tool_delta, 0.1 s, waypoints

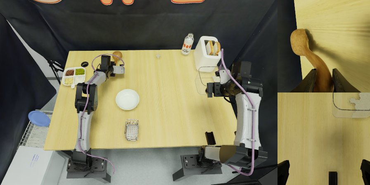R 389 698 451, -3 87 48, 100 1 4, 90. L -175 938 808, 18 63 76, 0 77 -64, 19. Camera 1002, 0 85 53, 100 -1 0

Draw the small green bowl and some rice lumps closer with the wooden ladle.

R500500500 L510545447501500500481
